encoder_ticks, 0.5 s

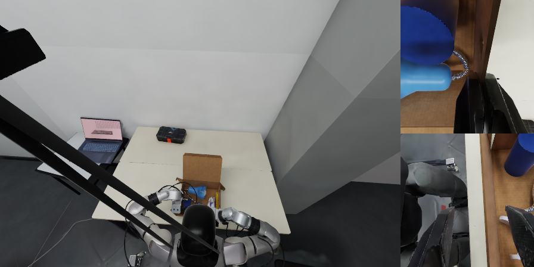R joints -36 -70 26 -56 59 55 27, 155 -33 118, 2 72 -70, 100 -5 -3, 49. L joints -72 68 -63 -19 36 -31 -70, 283 126 89, 35 0 -94, 4 100 1, 2. Camera -79 -15 1034, 69 4 -72, 5 -100 0
1640,1252,2347,1415,2720,2678,2354,49,1232,2821,1331,1832,2457,1693,1249,2

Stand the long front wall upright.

1669,1297,2468,1514,2524,2581,2419,7,1232,2821,1331,1832,2457,1693,1249,0
